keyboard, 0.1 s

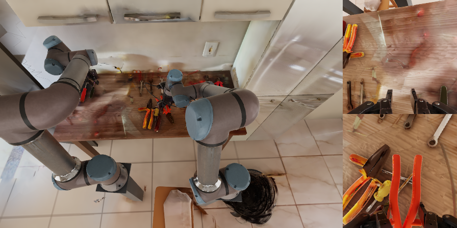R -37 989 638, -19 98 -2, 83 17 53, 53. L -469 844 724, 31 95 1, -95 31 -4, 34. Camera 1047, 0 86 51, 100 0 0

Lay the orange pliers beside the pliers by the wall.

R> d12 r10 w18 i1 q7 x40
